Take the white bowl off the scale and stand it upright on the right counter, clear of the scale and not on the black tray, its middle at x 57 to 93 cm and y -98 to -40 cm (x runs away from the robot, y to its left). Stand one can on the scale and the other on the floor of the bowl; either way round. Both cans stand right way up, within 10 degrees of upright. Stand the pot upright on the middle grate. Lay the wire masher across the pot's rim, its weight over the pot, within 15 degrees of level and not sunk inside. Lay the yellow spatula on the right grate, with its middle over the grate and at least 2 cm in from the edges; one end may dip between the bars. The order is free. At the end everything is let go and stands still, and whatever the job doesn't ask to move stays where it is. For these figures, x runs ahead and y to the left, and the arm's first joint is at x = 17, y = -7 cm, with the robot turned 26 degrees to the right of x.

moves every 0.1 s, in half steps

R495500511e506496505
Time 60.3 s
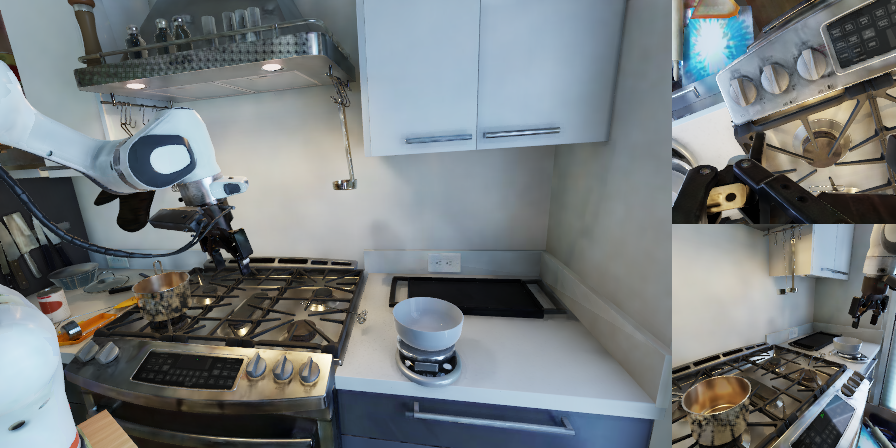C515 R435569423514599510420505560087e364474318

R479498543501500503500e526488520
R455496591502500505500e556474545
R418500647504502511500e583464581
R381510696502504514500e603460622
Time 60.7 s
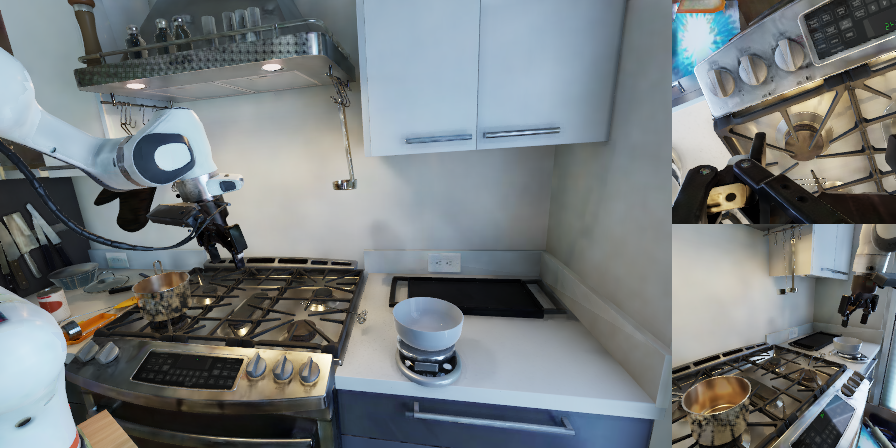C515 R430568431512599512419503559087e368472321

R340526724499504520500e609464663
R377528673498504517500e583476639
R352544677496506518500e570488662
R323558678496508518500e553506678
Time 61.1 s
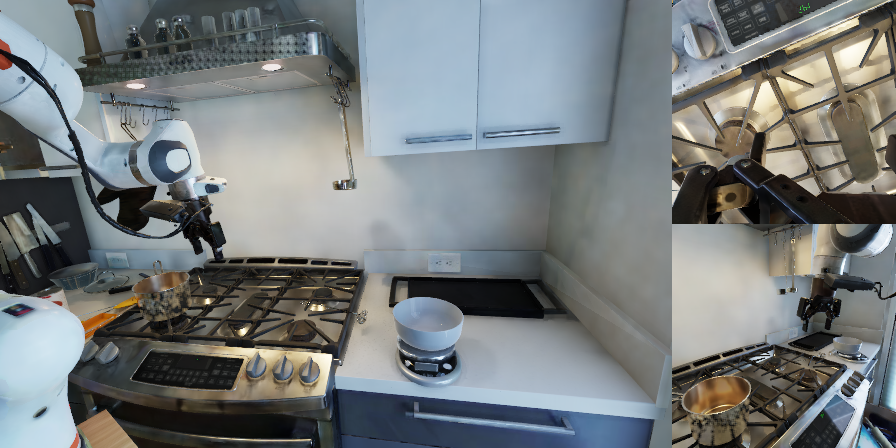C515 R405572461504599512420496560087e381468341

R358546638497508514500e534508639
R324558636495508515500e519522652
R307568624493508514500e503534653
R290574615492510516500e491544654
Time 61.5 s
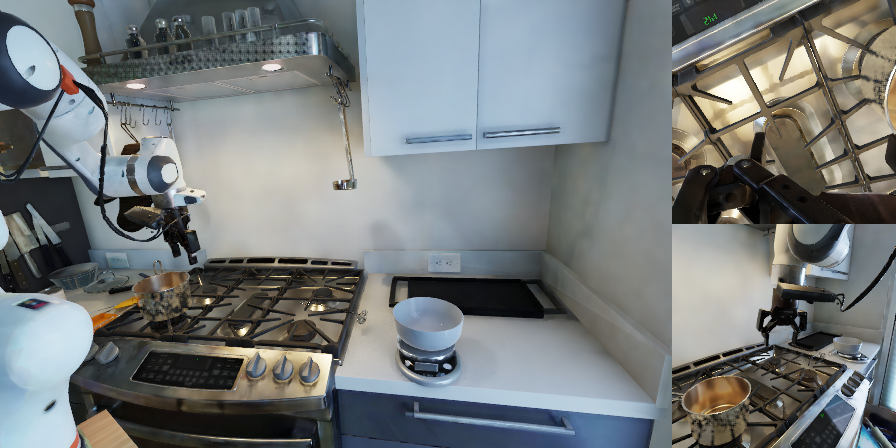C515 R382579477498599510421492561087e385470359

R301574596493508514500e481548638
R355560569495508511500e480540604
R426536546497506505500e486528564
R479512530499506502500
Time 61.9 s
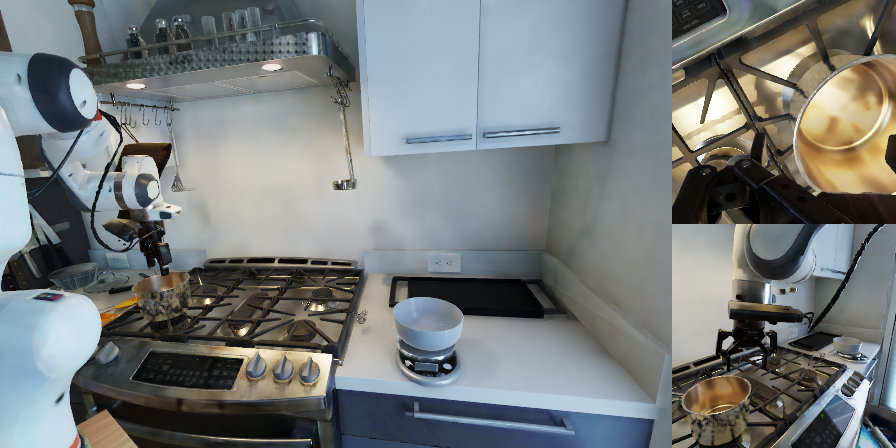C515 R354590487492599506423490563087e382476376

R504496520500506500500
R508490511
R502492505
R499496502
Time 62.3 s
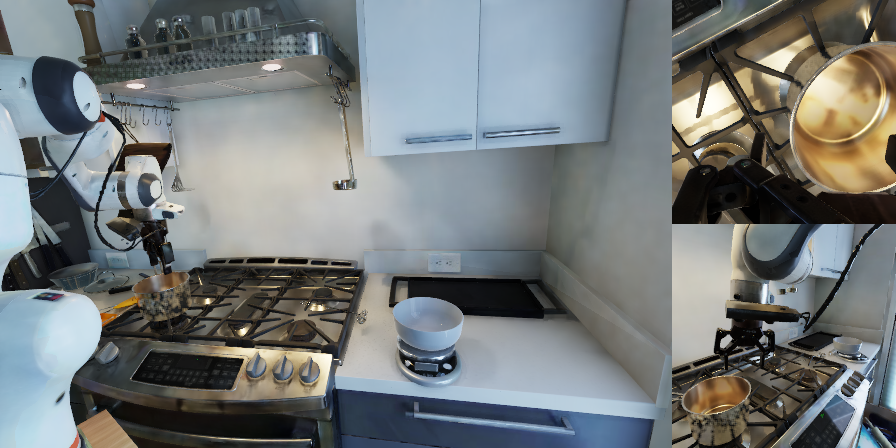C515 R355589490492599507424489564087e382476377

hold
hold
hold
hold
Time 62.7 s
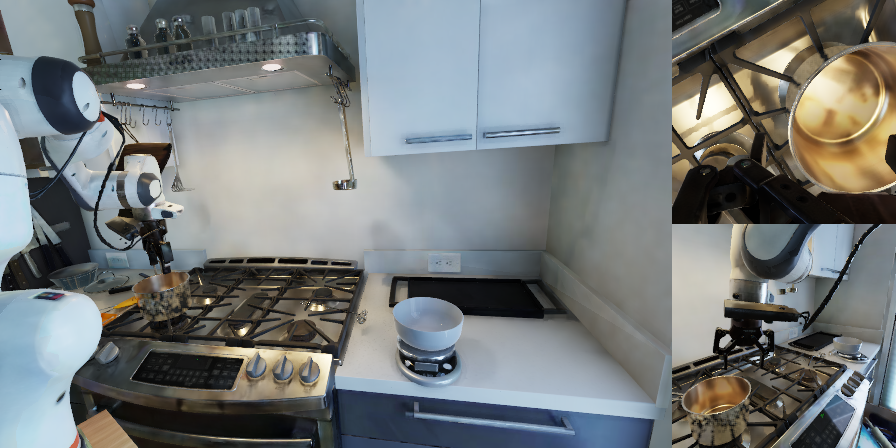C515 R355589490492599507424489564087e382476377

hold
hold
hold
hold
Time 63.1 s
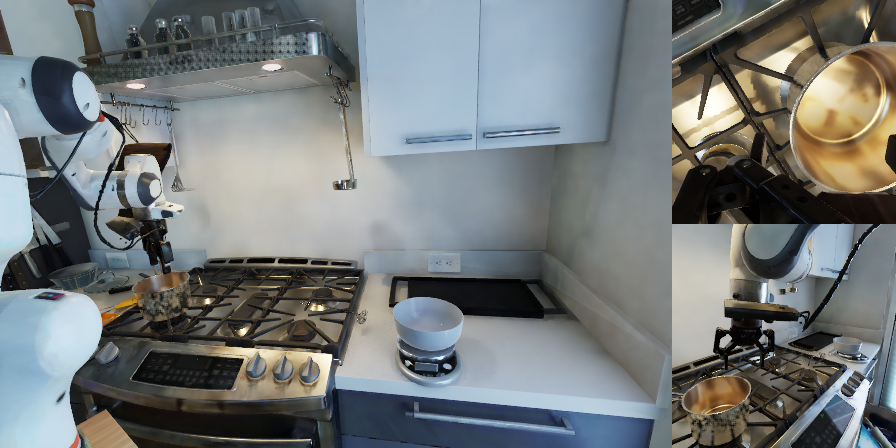C515 R355589489492599507424490565087e382476377

R513524502500500500462
R523546503500500500462
R530570503500500500464
R528580507502498501475
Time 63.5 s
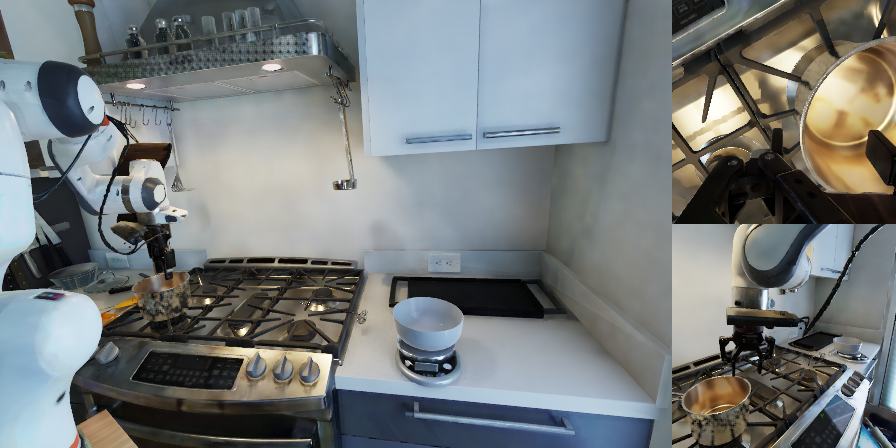C515 R357594489493600505425491566060e382478380

R521566506504496502485
R513556504504496500495
R509546504506496501500
R507536504506496501500
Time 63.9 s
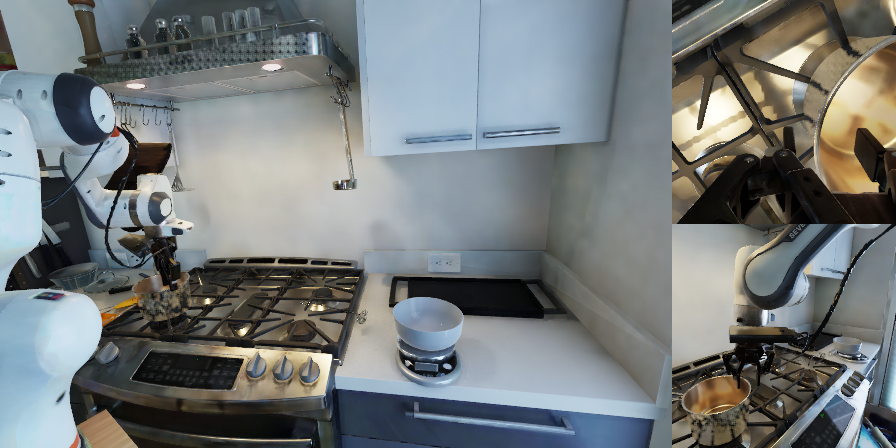C515 R359603490492600504425492566049e382480384

R506532501506496501500
R506528501506496501500
R506524501506496501500
R506522501504496500500
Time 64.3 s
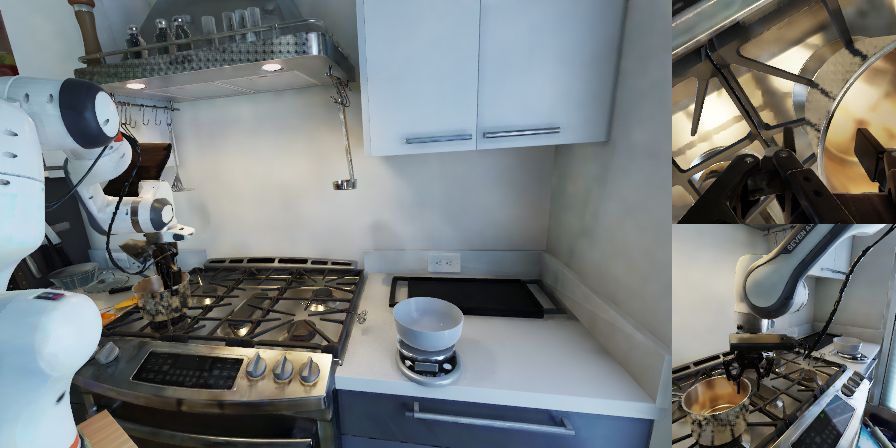C515 R359607490492600505426491566049e382482387

R506520501504496500500
R506518501504496500500
R505516503506496501500
R505514503507496499500
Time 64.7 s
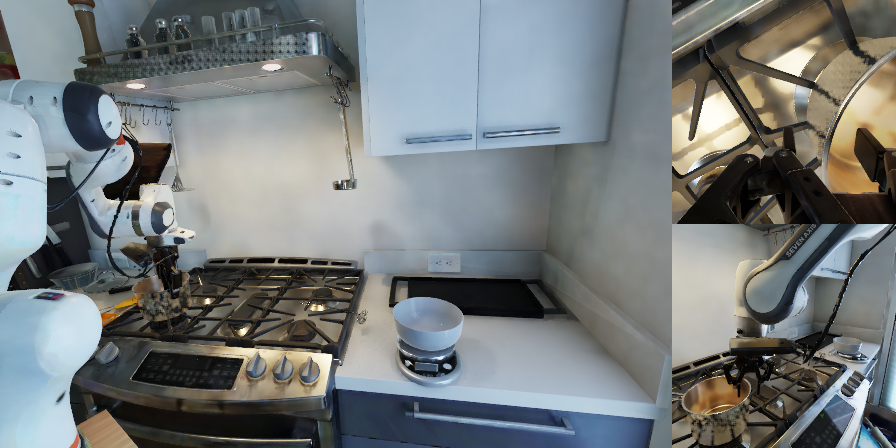C515 R359609490492600504426491566049e382482388

R505512503507496499500
R506510501504496500500
R505506498504496500500
R504504500504496500460
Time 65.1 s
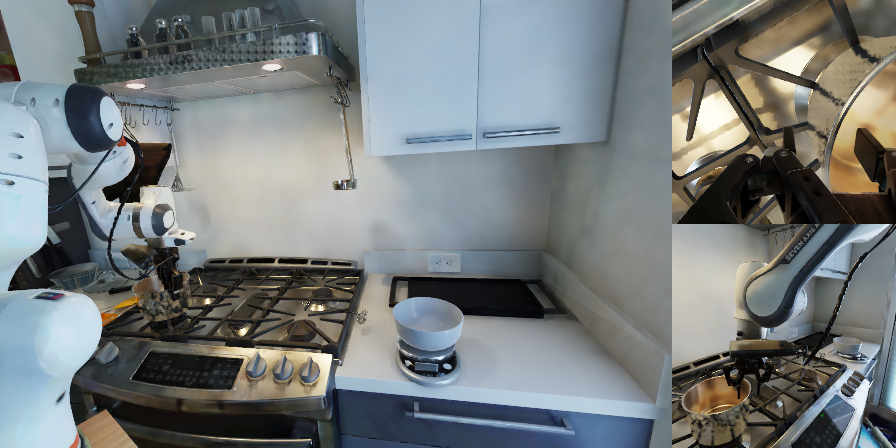C515 R359611491492600504425491566048e382483389

R504504500504496500460
R504504500506496501460
R505504498504496500463
R506502496503498499473
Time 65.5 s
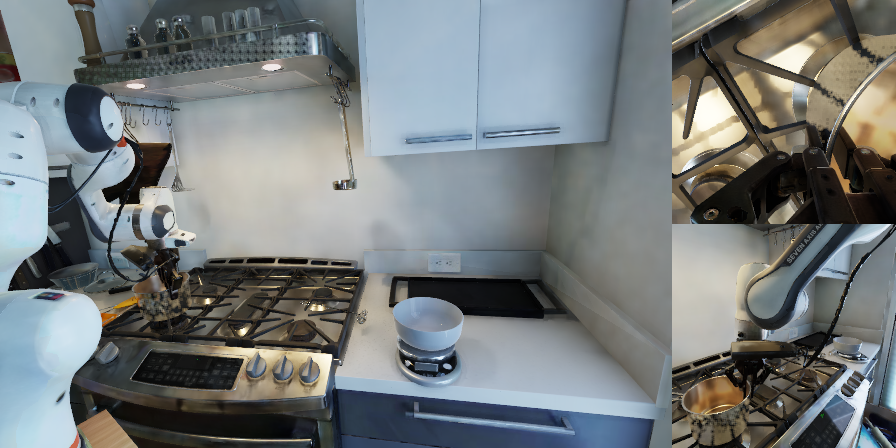C515 R359612491492600506424490565011e382483389

R504500496502500501483
R501496498502500501493
R499496497502500501494
R499496497502500501494
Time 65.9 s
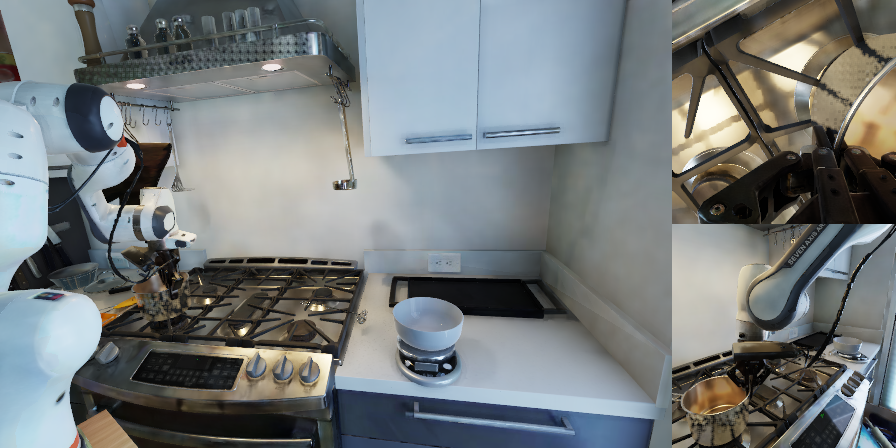C515 R359612491492600507424490565006e382483389

R499496497
R498496499
R498496499
R498496499
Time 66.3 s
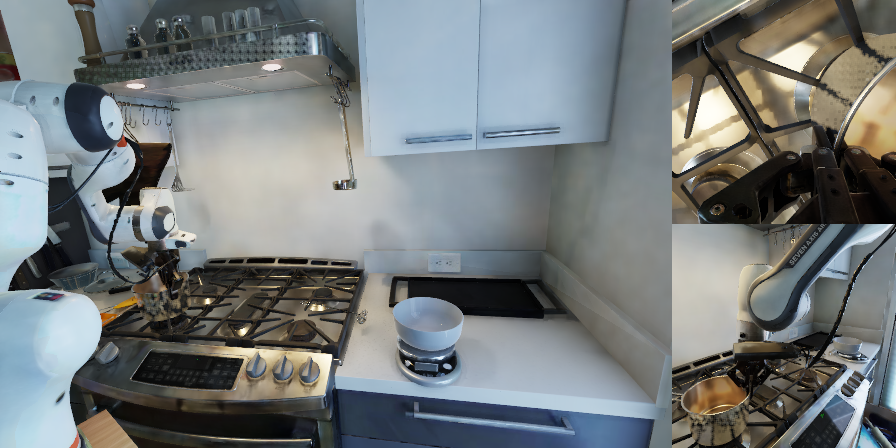C515 R359612491492599507424490564006e383482388

R498496499
R498496499
R498496499
R498496499
R498496499
R498496499
R498496499
R515462501
R530428502500502500494
R560428505500504500494
R581438507499506502494
R586460507499508502494
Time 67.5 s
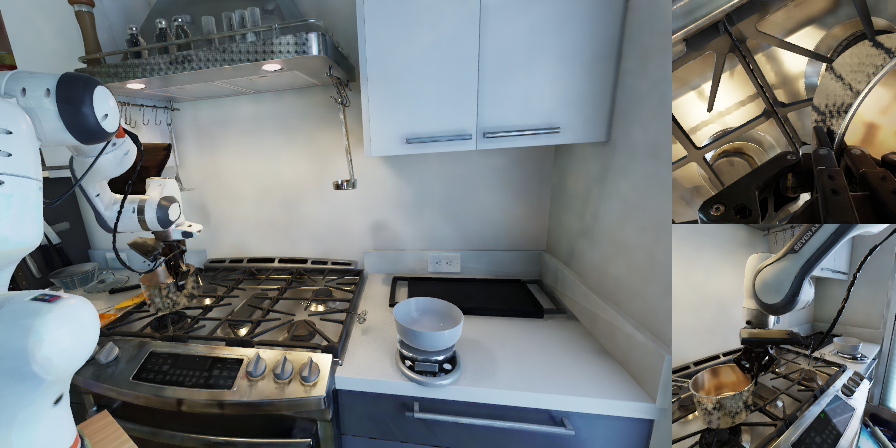C515 R368604491493599508425489566006e385480384

R591480505497508501494
R589490504497508501494
R582492505497506501494
R583490508499506502494
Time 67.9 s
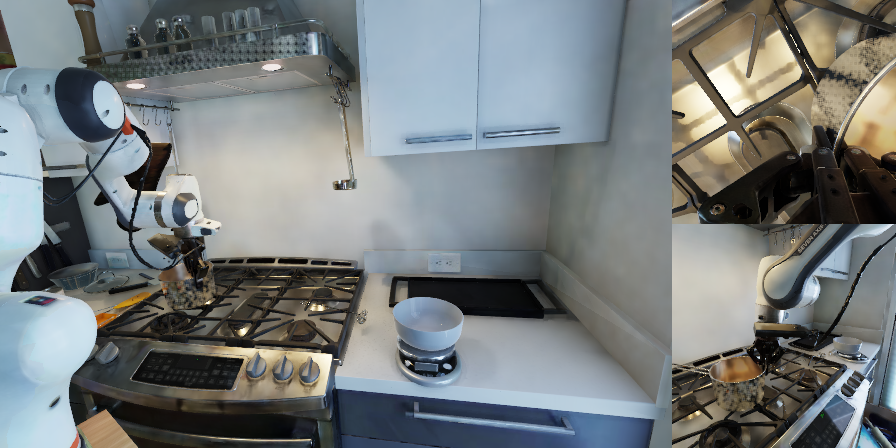C515 R382604491494600508428490568006e388480383

R584490510498506504494
R581488511498506504494
R585488513499506502494
R587488518499506502494
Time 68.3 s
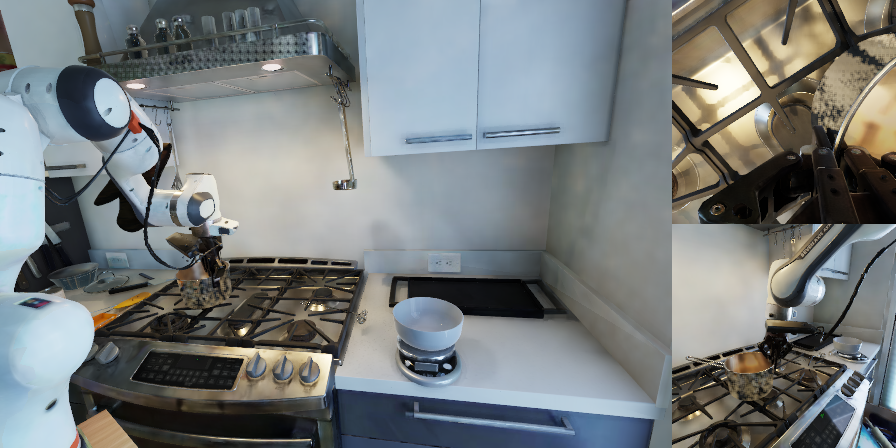C515 R396604491494600508430490571006e391480383

R581488520499506502494
R584488524498506504494
R583490526498506504494
R576494526498506504494
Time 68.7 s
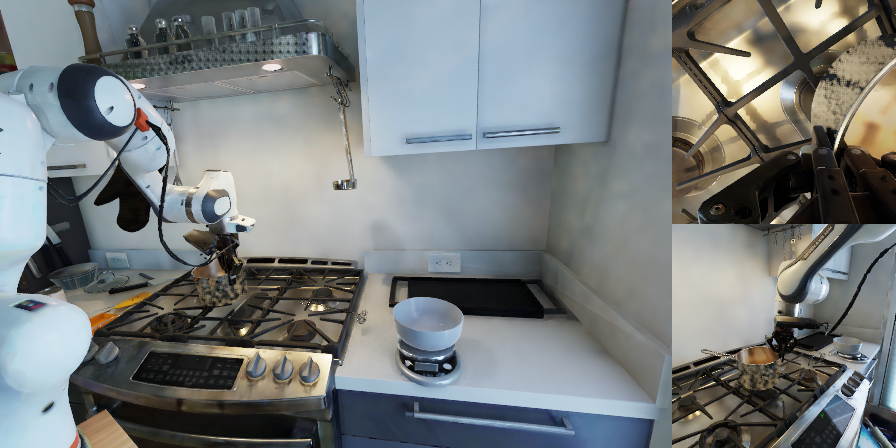C515 R409603491494600508432490573006e394480383

R566508528498506504494
R553520528
R538524528
R523528529
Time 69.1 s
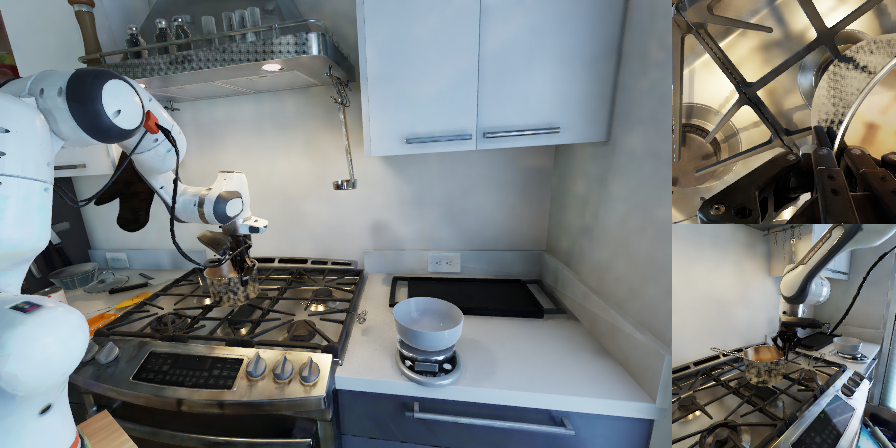C515 R417605491494600507434491574006e397481385

R514528529
R510524529
R507520530
R507518530
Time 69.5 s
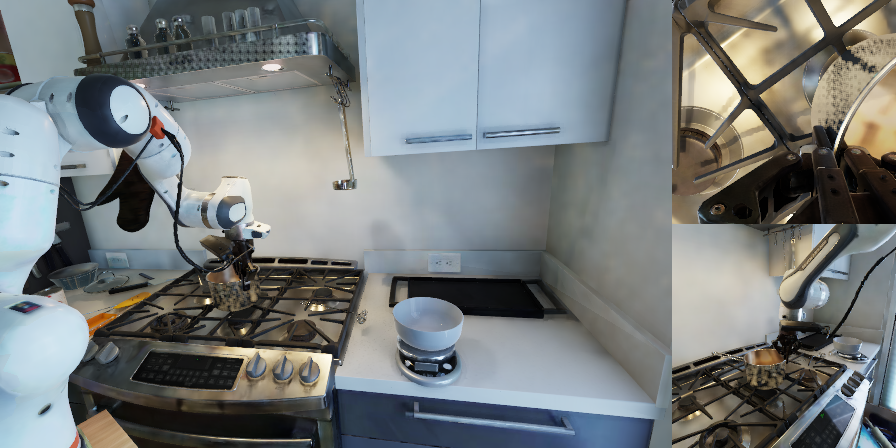C515 R418609491494600506433491574006e397483387

R507514530
R507512530
R507512530
R507512530
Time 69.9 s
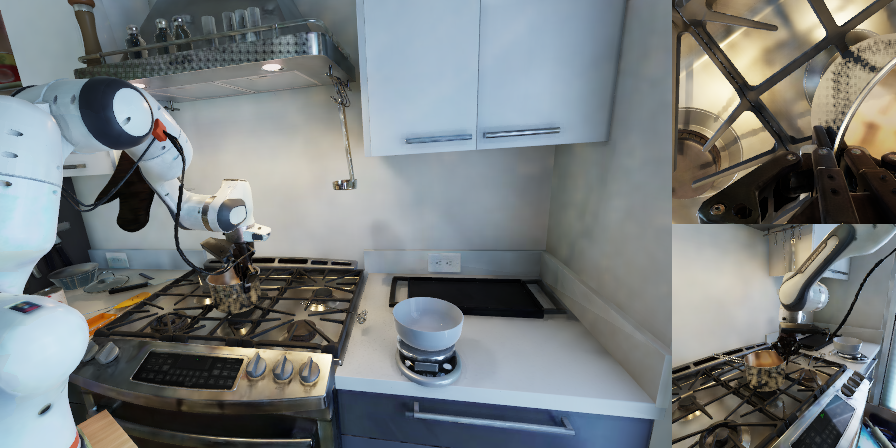C515 R418611491494600506433491574006e398484388

R508512529
R506508528
R506506528
R506504528504502502540
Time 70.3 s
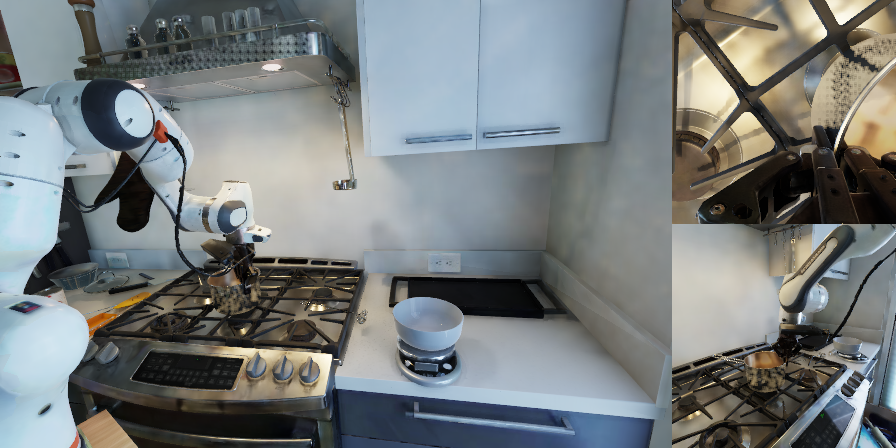C515 R418612491493600506433491574006e398484389

R506504528504502502540
R506504528504502502540
R506508519500502500533
R505514512500500500524
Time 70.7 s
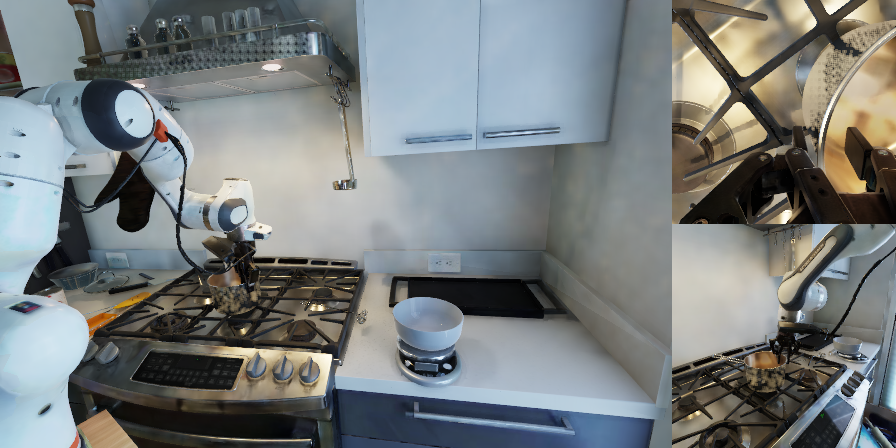C515 R418610494493599509434489574040e398484389

R504518506497500501514
R502516505497500501505
R500512504
R499504502
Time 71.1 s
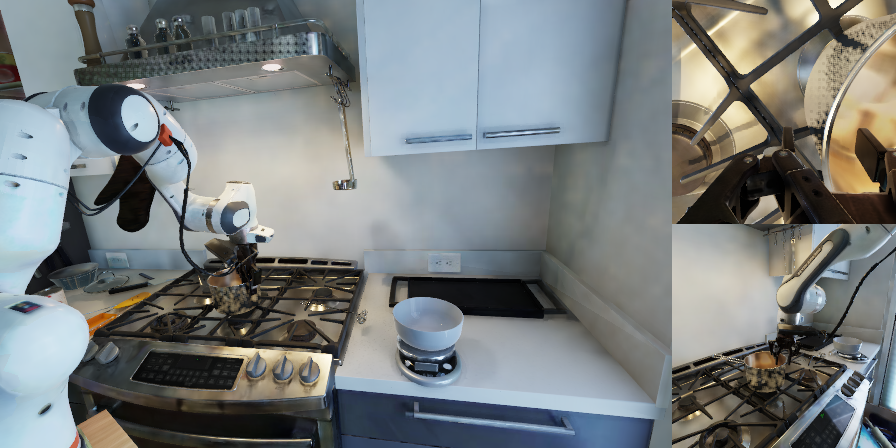C515 R419612494493599508434489575050e398486391

hold
R496494498
R497494496
R498496495
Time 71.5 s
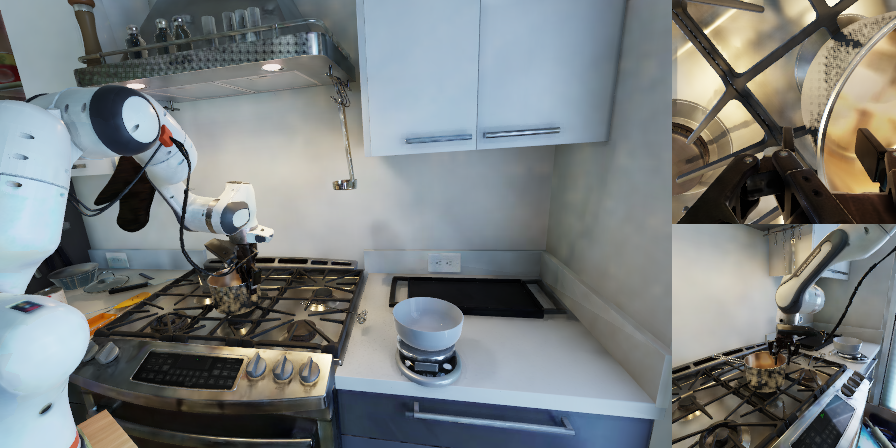C515 R419613495493599508434489574050e398486391

R499496493
R499496493
R499496493
R498496495
R500496496
R500496496
R499496497
R499496497
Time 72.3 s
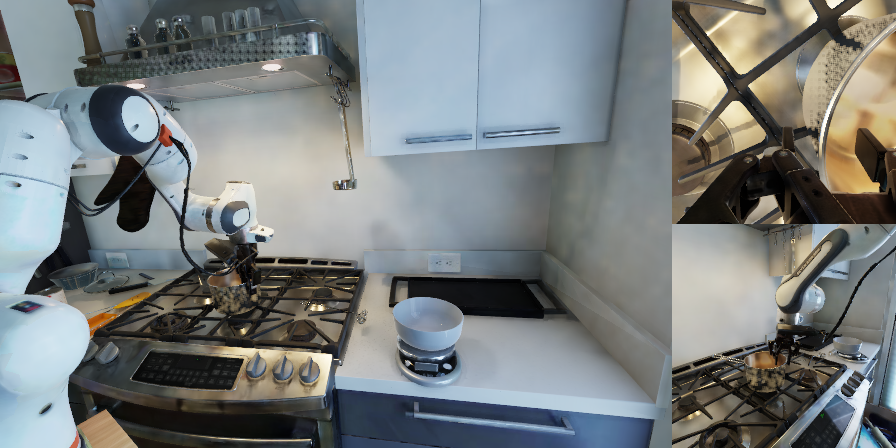C515 R419612495493599508434490574050e398486391

R499498497
hold
hold
R500502496
R500502496
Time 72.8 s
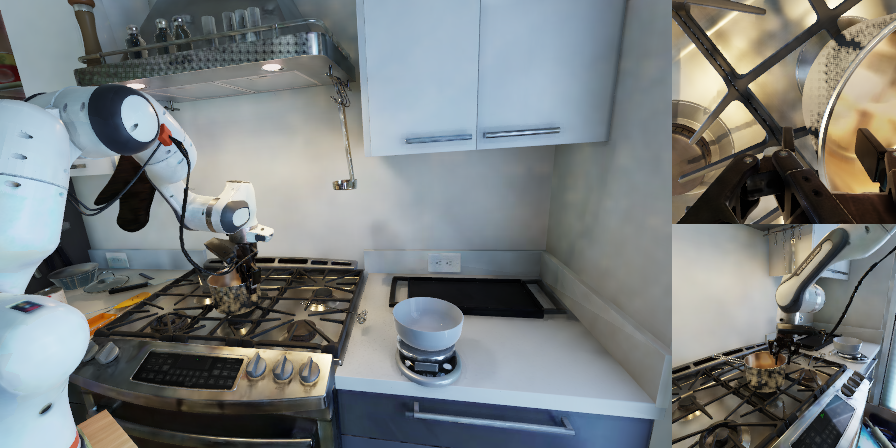C515 R418612495493599508434490574050e398486391

hold
hold
hold
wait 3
R501458503
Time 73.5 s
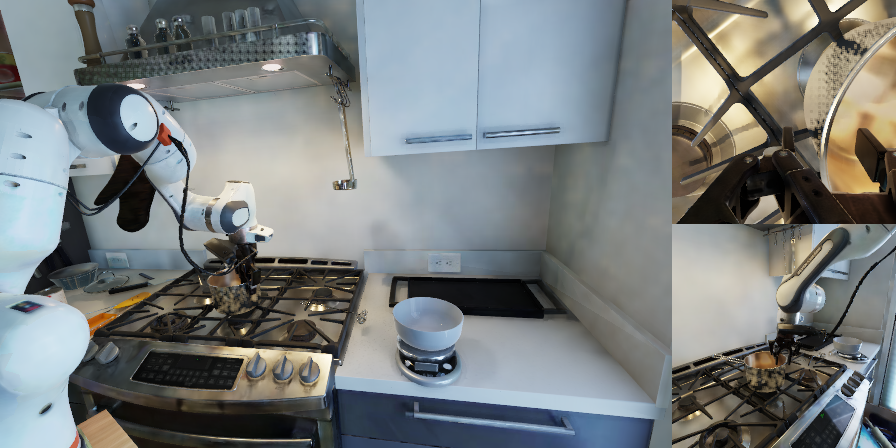C515 R418612494493599507434490574050e398485390

R501414503
R522390495500508500525
R543382490498516499525
R570422485496528498522
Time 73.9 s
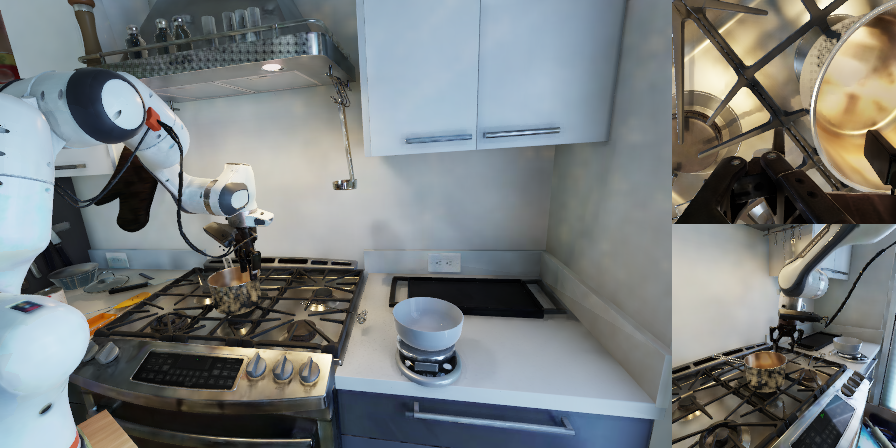C515 R422597493493599509437489577067e397481384

R585468482496534500512
R591504483494534499500
R592524485494536499500
R590530489494536499500
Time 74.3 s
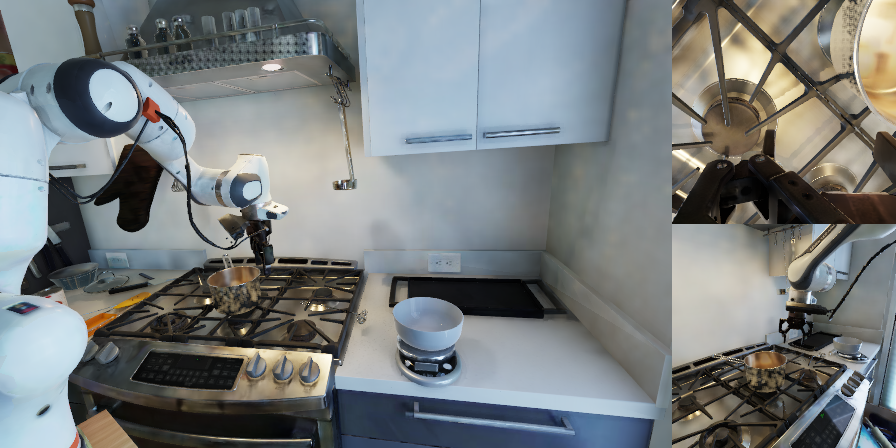C515 R435594489495600508452490587074e399480382

R588530494494536499500
R590530498494536499500
R593528501496538500500
R592528503496536500500
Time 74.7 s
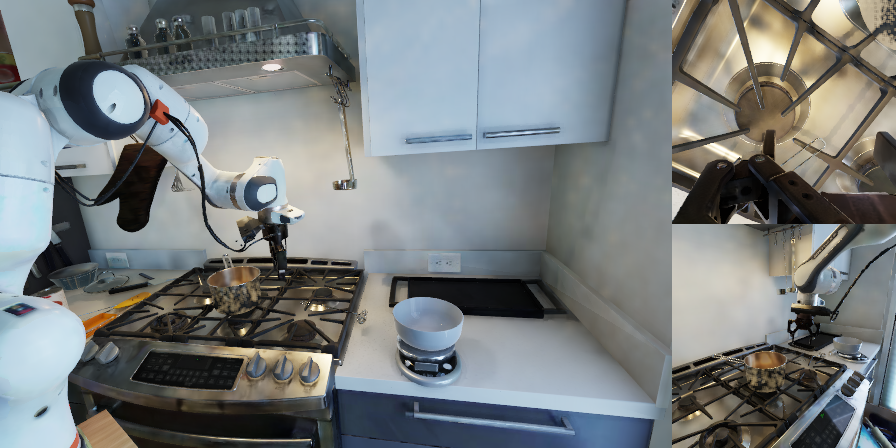C515 R448597484497600507468492595074e402481383

R594528504496536500500
R597528503494538499500
R594528504493536501500
R596530505493536501500
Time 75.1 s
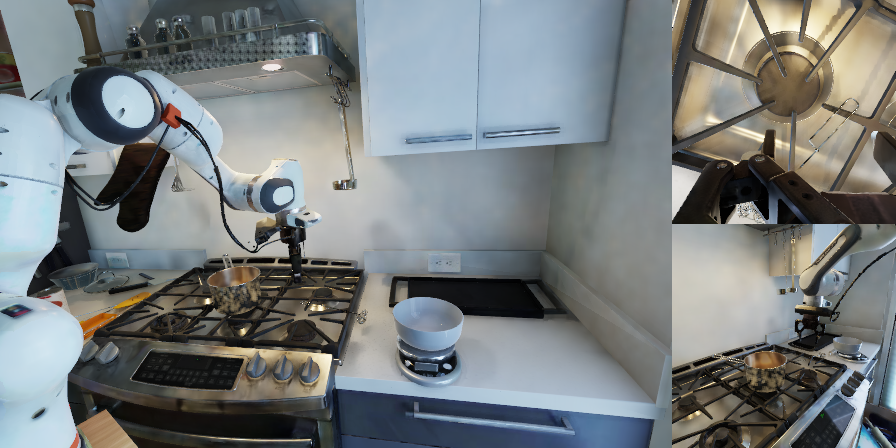C515 R462599481498600506486494599074e406483385

R597530503495538502500
R596530505496536500500
R597530503494536499500
R598530501493536501500
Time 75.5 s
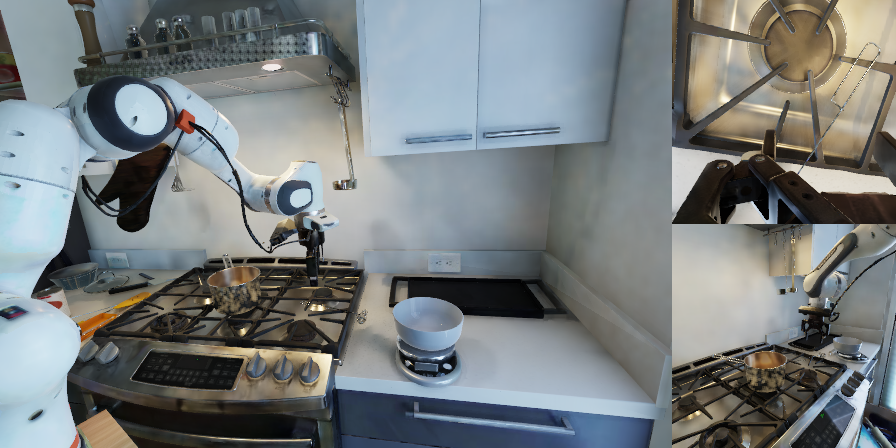C515 R476601478499600505505495600074e410487388

R597530503493536501500
R599532502493536501500
R599534502494536499500
R594534504494534499500
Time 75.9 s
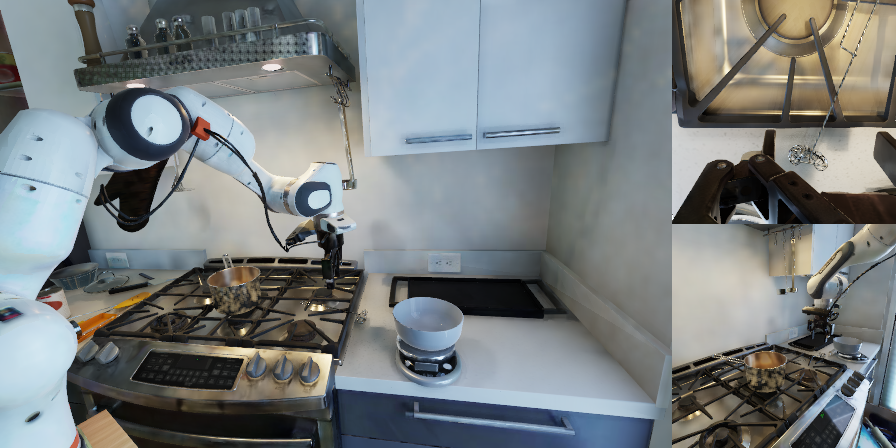C515 R489603475500600503523497597074e415491391

R569530509496526500500
R559528511496522500500
R552524512496520500500
R548524510496518500500
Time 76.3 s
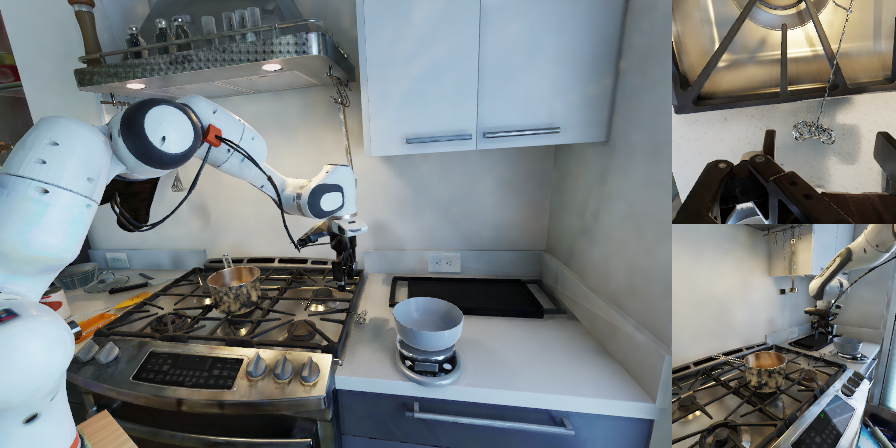C515 R497605474500600502534498594074e418495393

R545522509496516500500
R540522509495514502500
R535522511495512502500
R532522511497510501500
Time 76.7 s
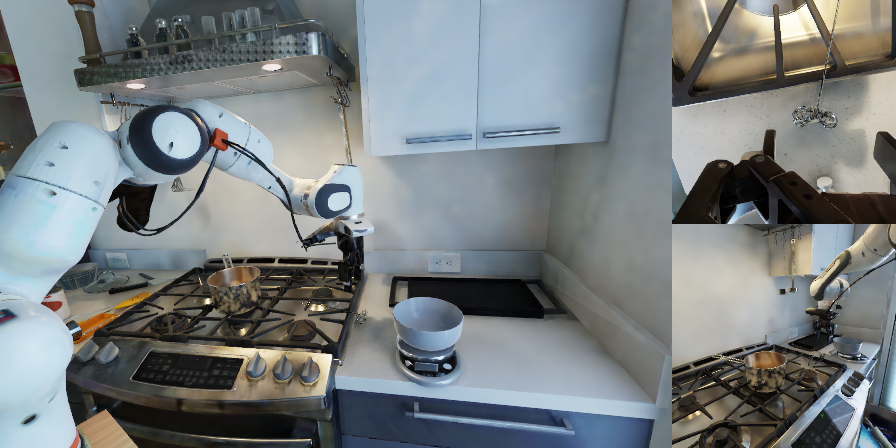C515 R502605473500600501540499592074e420498394

R530522512497510501500
R529522510496508500500
R527522509496508500500
R520520510496506500500
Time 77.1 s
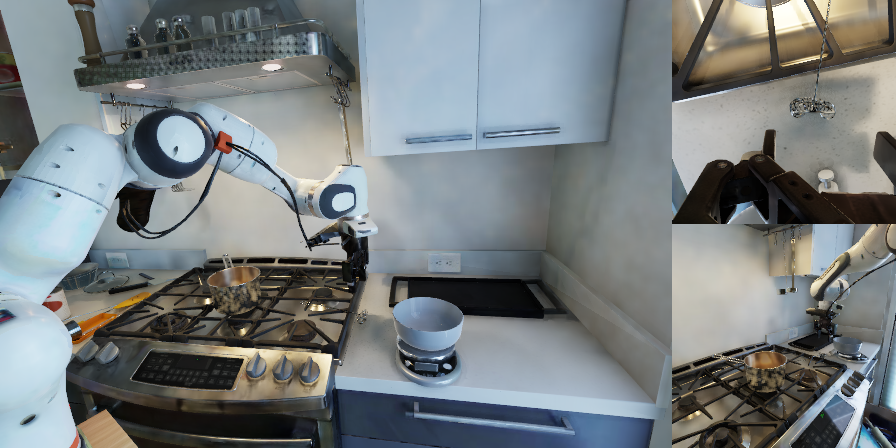C515 R505606473500600501543499590074e422499395

R514520512
R510520512
R510518512
R508518511
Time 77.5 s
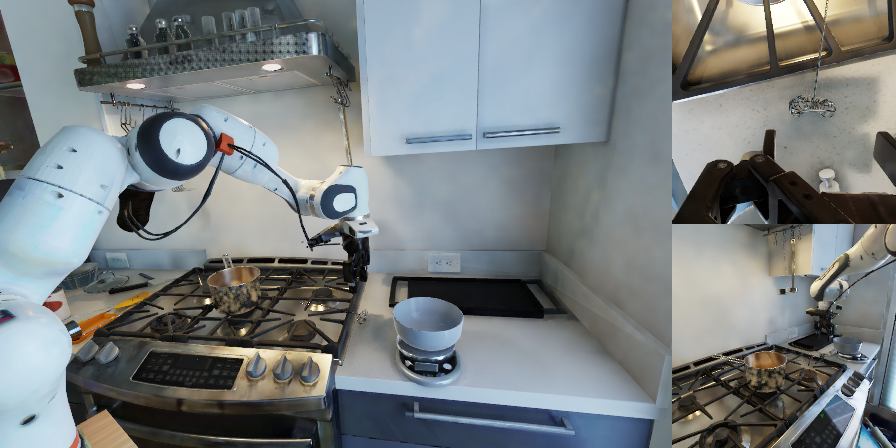C515 R505607473500600500544500590074e422501396

R509516509
R507512508
R506506505
R504500502
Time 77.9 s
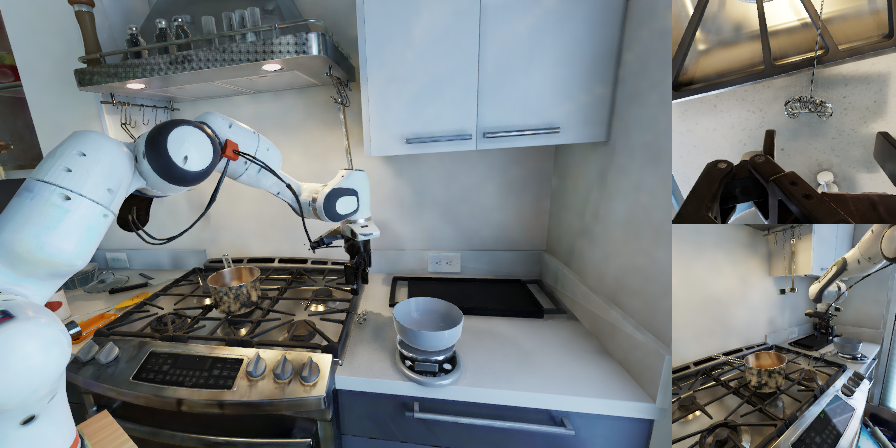C515 R506609474500600499544501590074e423503397

R500496500
R498494499
R496496498
R496498498
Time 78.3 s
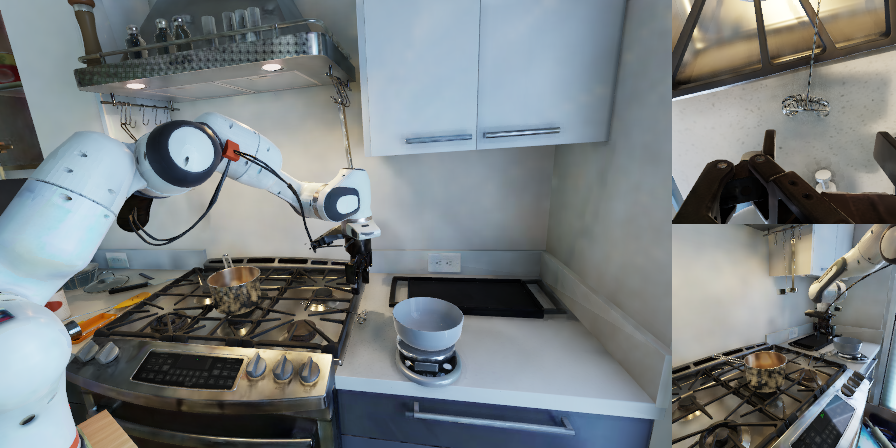C515 R507609475500600499544500590074e424504397

R495498497
R496498496
R496498496
R496498496
R495498497
R496498496
R496498496
R496498496
R496498498
R496498498
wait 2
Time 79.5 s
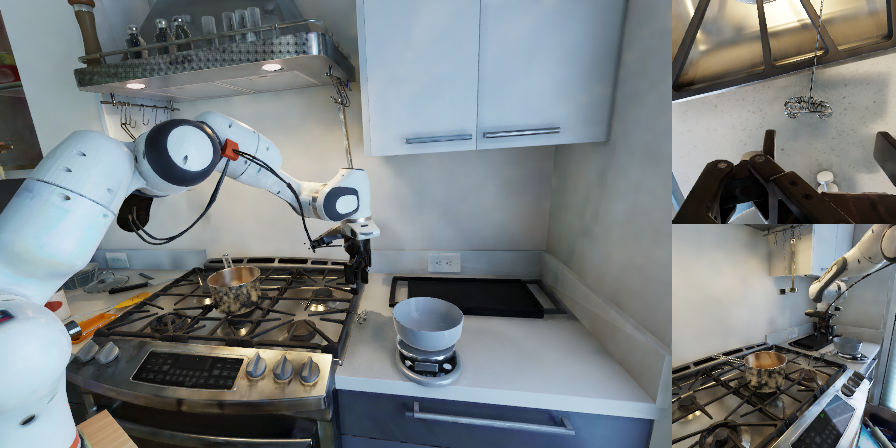C515 R506609474500600499544501590074e423503397

hold
hold
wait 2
R504526500
R503552499
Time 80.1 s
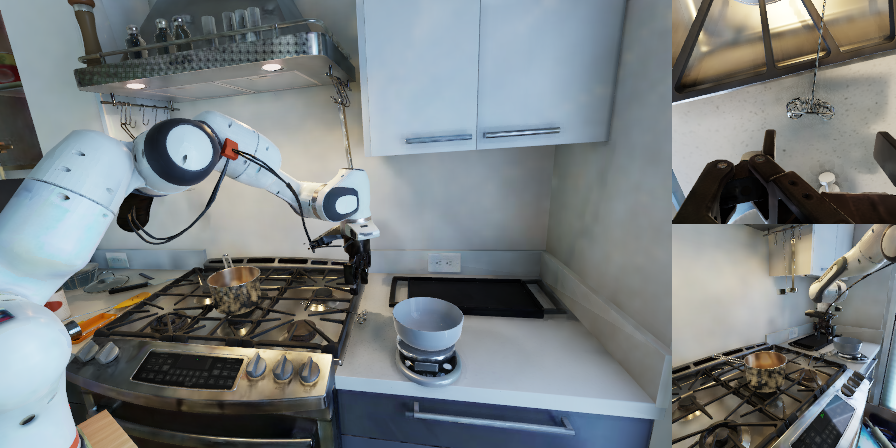C515 R506609474499600499545501590074e423503397

R505574498
R508586502
R512572504
R513564509
